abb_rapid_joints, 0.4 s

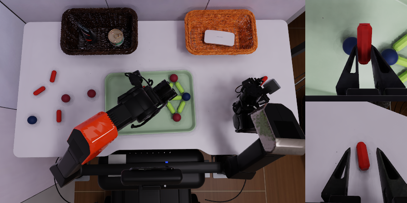R joints -3 112 -15 -71 -41 24, 342 -470 51, 59 -74 -32, -79 -60 -8, 35. L joints -54 128 -115 64 21 -78, 293 15 84, 38 4 -92, 39 -92 12, 17. Camera 145 -2 874, 15 -1 -99, -2 -100 0
T_ROB_R: MoveAbsJ [-3.0,112.4,-14.6,-71.1,-40.6,24.1], vmax, fine, tool0;
T_ROB_R: g_MoveTo 35.3;
T_ROB_L: MoveAbsJ [-54.2,128.0,-115.2,63.6,21.2,-78.4], vmax, fine, tool0;
T_ROB_L: g_MoveTo 17.4;

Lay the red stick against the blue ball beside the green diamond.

T_ROB_R: g_MoveTo 36.4;
T_ROB_L: MoveAbsJ [-49.6,130.0,-112.7,62.4,21.3,-81.8], vmax, fine, tool0;
T_ROB_L: g_MoveTo 0.0;
